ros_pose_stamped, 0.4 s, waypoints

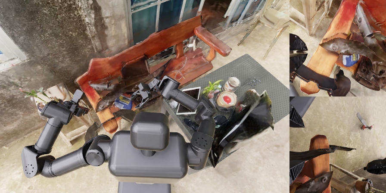R 375 102 169, -36 68 -63, 87 49 4, 62. L 313 420 167, 40 -18 -90, -45 -89 -2, 5. Camera -151 22 1223, 49 0 -87, 3 -100 1
right_pose: {position: {x: 0.3751, y: 0.1017, z: 0.1692}, orientation: {x: -0.448, y: -0.785, z: -0.229, w: 0.362}}
right_gripper: {position: 0.0624}
left_pose: {position: {x: 0.3131, y: 0.4203, z: 0.1668}, orientation: {x: 0.947, y: -0.230, z: 0.220, w: 0.041}}
left_gripper: {position: 0.0050}

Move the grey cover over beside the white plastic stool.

right_pose: {position: {x: 0.3774, y: -0.0133, z: 0.2155}, orientation: {x: -0.513, y: -0.767, z: -0.261, w: 0.285}}
right_gripper: {position: 0.0862}
left_pose: {position: {x: 0.3165, y: 0.4953, z: 0.1799}, orientation: {x: 0.957, y: -0.060, z: 0.285, w: 0.005}}
left_gripper: {position: 0.0000}
